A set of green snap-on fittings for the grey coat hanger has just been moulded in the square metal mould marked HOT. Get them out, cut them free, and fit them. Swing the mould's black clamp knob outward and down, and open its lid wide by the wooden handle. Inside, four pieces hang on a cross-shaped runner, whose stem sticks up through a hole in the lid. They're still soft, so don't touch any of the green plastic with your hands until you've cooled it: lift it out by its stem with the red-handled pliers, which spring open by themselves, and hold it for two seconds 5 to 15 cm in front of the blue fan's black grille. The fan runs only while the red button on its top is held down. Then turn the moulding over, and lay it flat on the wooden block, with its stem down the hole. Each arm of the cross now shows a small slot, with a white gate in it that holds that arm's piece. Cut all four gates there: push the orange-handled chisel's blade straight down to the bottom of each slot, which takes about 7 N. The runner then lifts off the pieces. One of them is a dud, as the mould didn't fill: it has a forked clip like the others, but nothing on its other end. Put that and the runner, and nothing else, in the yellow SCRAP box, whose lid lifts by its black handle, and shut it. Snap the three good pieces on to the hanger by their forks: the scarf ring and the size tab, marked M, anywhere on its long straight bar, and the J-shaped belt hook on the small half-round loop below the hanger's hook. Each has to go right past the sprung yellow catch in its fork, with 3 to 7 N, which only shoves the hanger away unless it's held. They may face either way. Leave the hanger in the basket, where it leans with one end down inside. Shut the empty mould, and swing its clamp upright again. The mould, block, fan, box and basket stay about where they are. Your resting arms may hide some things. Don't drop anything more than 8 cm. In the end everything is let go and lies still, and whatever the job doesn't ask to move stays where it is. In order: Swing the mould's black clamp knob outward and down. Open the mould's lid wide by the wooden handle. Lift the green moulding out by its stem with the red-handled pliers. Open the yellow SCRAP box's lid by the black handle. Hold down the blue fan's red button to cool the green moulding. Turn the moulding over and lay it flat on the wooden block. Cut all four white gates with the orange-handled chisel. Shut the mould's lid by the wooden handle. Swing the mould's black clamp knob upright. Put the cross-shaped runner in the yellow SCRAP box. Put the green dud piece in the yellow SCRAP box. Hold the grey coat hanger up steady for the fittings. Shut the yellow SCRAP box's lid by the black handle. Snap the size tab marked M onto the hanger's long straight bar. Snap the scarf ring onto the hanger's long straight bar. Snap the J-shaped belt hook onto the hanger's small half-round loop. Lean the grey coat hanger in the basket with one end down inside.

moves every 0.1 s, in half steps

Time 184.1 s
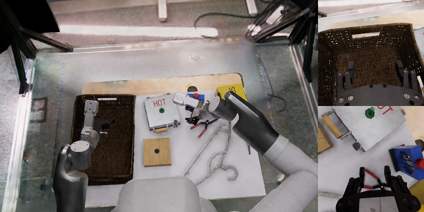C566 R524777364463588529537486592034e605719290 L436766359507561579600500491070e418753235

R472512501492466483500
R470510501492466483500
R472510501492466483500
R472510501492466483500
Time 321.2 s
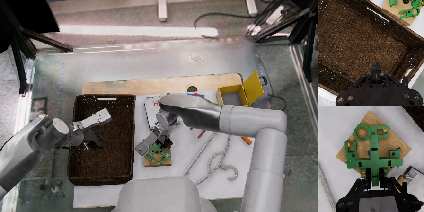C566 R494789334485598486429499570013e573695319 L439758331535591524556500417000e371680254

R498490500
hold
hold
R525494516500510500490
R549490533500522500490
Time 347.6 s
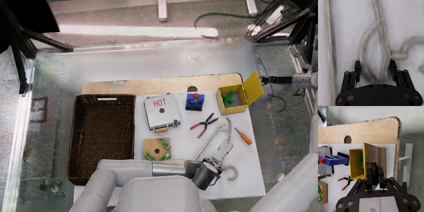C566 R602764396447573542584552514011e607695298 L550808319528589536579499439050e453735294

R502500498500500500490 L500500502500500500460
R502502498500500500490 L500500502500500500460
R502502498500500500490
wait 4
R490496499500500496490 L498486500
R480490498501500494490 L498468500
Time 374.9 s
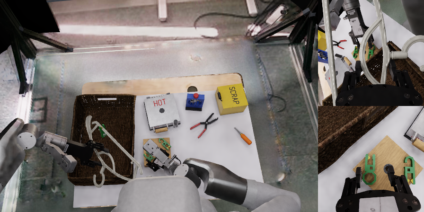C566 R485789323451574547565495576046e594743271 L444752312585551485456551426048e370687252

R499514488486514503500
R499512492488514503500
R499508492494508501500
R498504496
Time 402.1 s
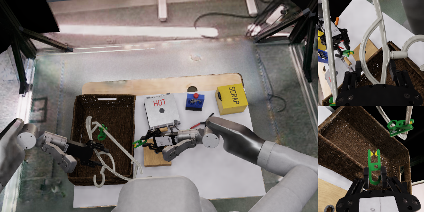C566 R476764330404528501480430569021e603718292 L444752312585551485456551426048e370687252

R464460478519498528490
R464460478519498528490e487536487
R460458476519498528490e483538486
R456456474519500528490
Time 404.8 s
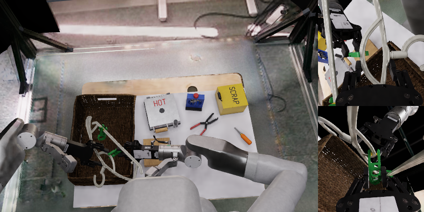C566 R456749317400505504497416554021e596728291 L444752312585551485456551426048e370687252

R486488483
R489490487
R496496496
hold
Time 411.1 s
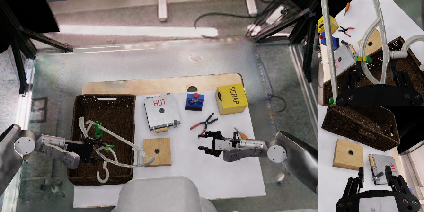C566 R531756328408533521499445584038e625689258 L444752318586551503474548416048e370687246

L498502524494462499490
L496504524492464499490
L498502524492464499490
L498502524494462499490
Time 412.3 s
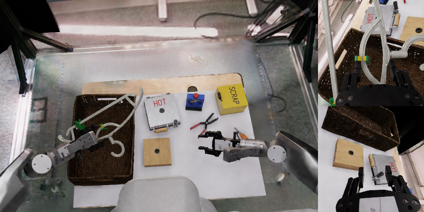C566 R531756328408533521499445584038e625689258 L440753337558554561550536421048e371687230

L500502522494464497490
L502504520492464499490
L504502520494466499490
L504500522494466499490
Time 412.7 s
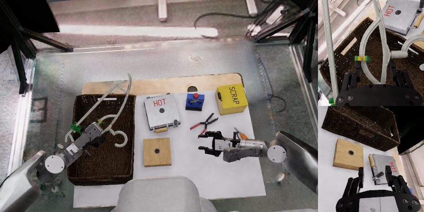C566 R531756328408533521499445584038e625689258 L438754342539557572571532437047e370687234

L502502524494464499490
L504500524496466500490
L504502522496468500490
L504502522496466500490
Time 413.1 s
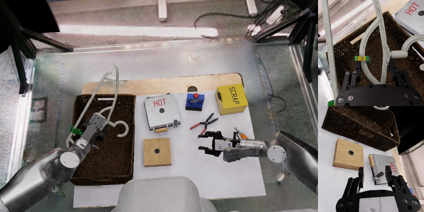C566 R531756328408533521499445584038e625689258 L437754347518560578586529459047e370687246

L504502524496466500490
L506504523494466499490e513524578
L502504524496466500490e517532576
L502508522496466498490
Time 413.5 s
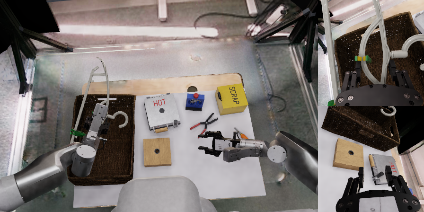C566 R531756328408533521499445584038e625689258 L435755352496563578594528483047e373691262

L500510522496464498490
L498508524498464500490
L498514522498466500490
L496518520496464500490
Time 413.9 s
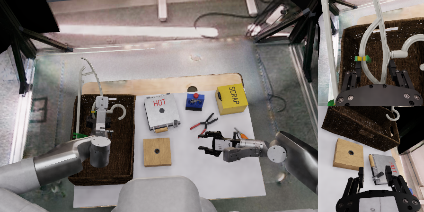C566 R531756328408533521499445584038e625689258 L433757355477564573596528505047e378695275

L495540512496466502490
L487546513501472512490
L490554501501492514490
L497558490501512512490
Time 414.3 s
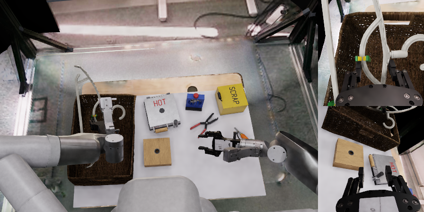C566 R531756328408533521499445584038e625689258 L432768356463565566593530523047e394680296

L498554480497510506490
L499558474495510508490
L502556478497514508490
L500556476495512506490
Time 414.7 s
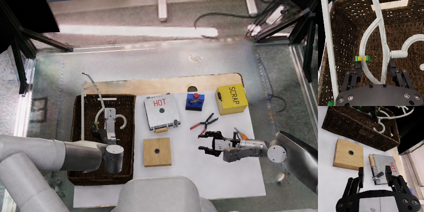C566 R531756328408533521499445584038e625689258 L432780351465564568592536513047e395686298

L501548486e495544493
L500540496e495546491
L498528496
L500520500
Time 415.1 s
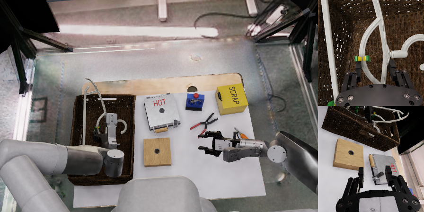C566 R531756328408533521499445584038e625689258 L432787350466565568592537512047e395692297

L502518502
L504518500e497526492
L502516500e493528489
L498516500
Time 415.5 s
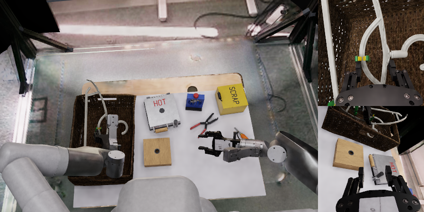C566 R531756328408533521499445584038e625689258 L432790350466565568592537511047e395696296

L500510500
L502510502
L504512502
L502510502
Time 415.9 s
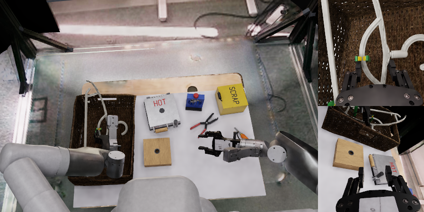C566 R531756328408533521499445584038e625689258 L432792350466565568592537512047e395698296

L502506500e495514491
Le495512491
hold
hold
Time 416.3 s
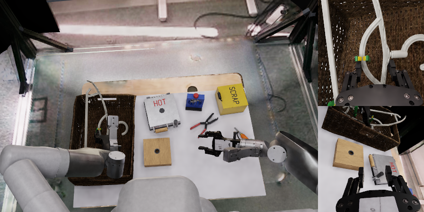C566 R531756328408533521499445584038e625689258 L432793350466564569592537511047e395699295

hold
L500502500500500500518
L500500500500500500518
L500500500500500500515
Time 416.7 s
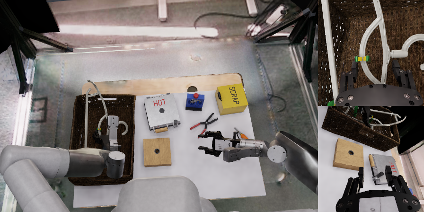C566 R531756328408533521499445584038e625689258 L432793350466564569592537512060e395699295

hold
hold
hold
hold
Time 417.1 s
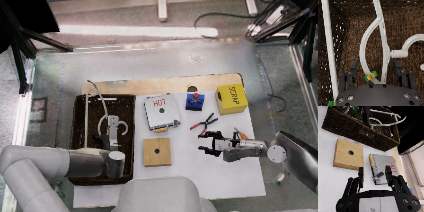C566 R531756328408533521499445584038e625689258 L432793350466564569592537512063e395699295

hold
hold
hold
hold
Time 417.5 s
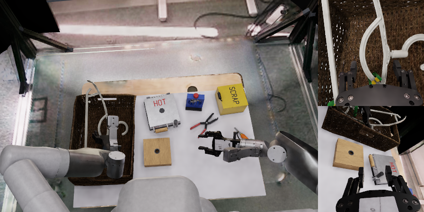C566 R531756328408533521499445584038e625689258 L432793350466564569592537512063e395699295

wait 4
L505492490
L510482481
L516472475500502498500
L517468473500504500500
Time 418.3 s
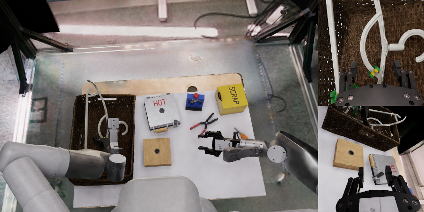C566 R531756328408533521499445584038e625689258 L434789345466565568593535512063e396694297

L525450470502514502500e546412543
L533432467504524502500
L532430459500524502500
L532430459500522502500
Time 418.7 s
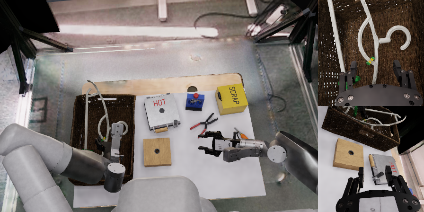C566 R531756328408533521499445584038e625689258 L441777338477565572593536498063e402679302

L518458476502512502500
L503486492
hold
hold
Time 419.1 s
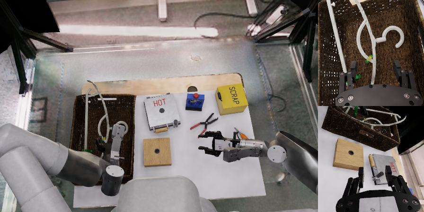C566 R531756328408533521499445584038e625689258 L443773336479565573593535495063e401675301

hold
hold
hold
hold
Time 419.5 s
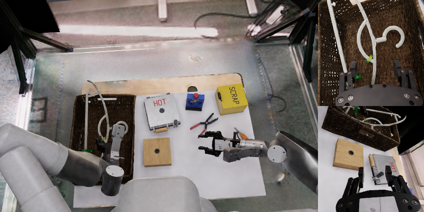C566 R531756328408533521499445584038e625689258 L442773336479565573593535495063e401675301

hold
hold
hold
hold
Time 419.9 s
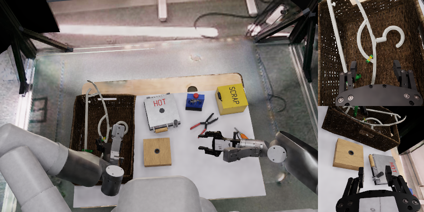C566 R531756328408533521499445584038e625689258 L442773336479565573593535495063e401675301

hold
hold
hold
hold
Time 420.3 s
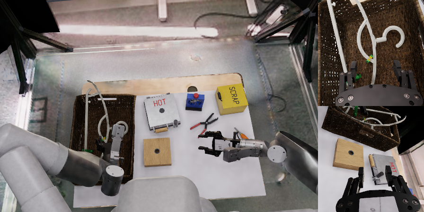C566 R531756328408533521499445584038e625689258 L442773336479565573593535495063e401675301

done
